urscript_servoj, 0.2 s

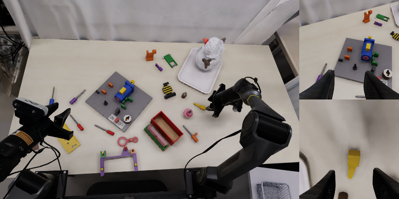R joints -21 109 -64 17 49 79, 336 -383 68, 12 18 -98, -93 37 -5, 44. L joints -28 36 -39 4 41 -4, 205 207 305, 78 -32 -54, -40 -91 -3, 35. Camera -3 0 859, 41 -11 -91, -2 -99 11
servoj([-0.3682, 1.9025, -1.1105, 0.2895, 0.8535, 1.3789]) # right
rq_move(142) # right
servoj([-0.4945, 0.6208, -0.6785, 0.0632, 0.7106, -0.0744]) # left
rq_move(166) # left

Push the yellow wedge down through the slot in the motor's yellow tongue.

servoj([-0.3819, 1.9369, -1.1332, 0.3035, 0.8762, 1.4003]) # right
rq_move(144) # right
